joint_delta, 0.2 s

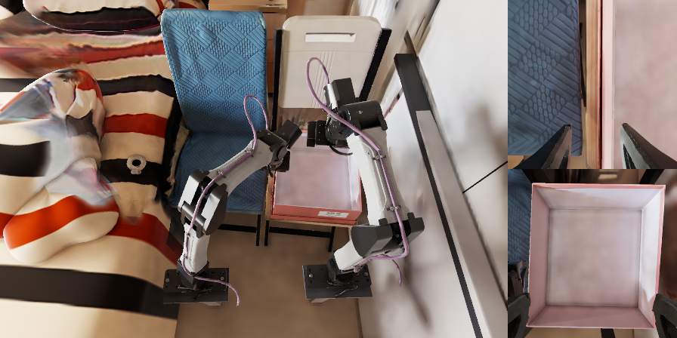R joints 10 88 109 -85 7 15, 323 -192 327, 44 -4 -90, -11 -99 0, 88. L joints -42 112 97 -58 -12 -33, 353 -38 152, 36 -3 -93, -12 -99 -1, 35. Camera -157 22 976, 51 1 -86, -3 -100 -2

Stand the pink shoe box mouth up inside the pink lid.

R500500500500500500501 L519408491420507518501
